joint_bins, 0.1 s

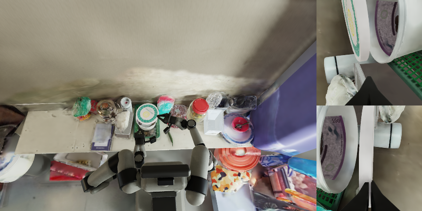R joints 3 24 -12 -100 -78 -55 0, 446 1 157, 36 92 -14, 4 14 99, 2. L joints 13 63 -58 -145 -70 63 1, 349 133 156, 94 0 -34, -34 0 -94, 0. Camera -90 35 1350, 46 -3 -89, -4 -100 1

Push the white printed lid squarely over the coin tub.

132 129 128 125 127 130 127 0 128 128 128 128 128 128 128 0
